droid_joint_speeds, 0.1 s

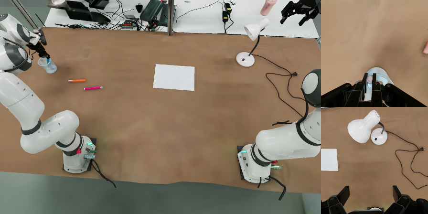R joints -4 4 -3 -79 3 81 -5, 552 -576 507, -2 6 -100, -1 -100 -6, 88. L joints 39 36 -10 -91 -3 128 94, 609 870 115, 7 -13 -99, -87 -49 0, 13. Camera -224 12 1169, 41 3 -91, 5 -100 -1

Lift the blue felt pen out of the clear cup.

[0.00, 0.00, 0.00, 0.00, 0.00, 0.00, 0.00, 0.00, 0.07, -0.08, -0.05, 0.03, -0.09, -0.13, 0.06, 0.97]
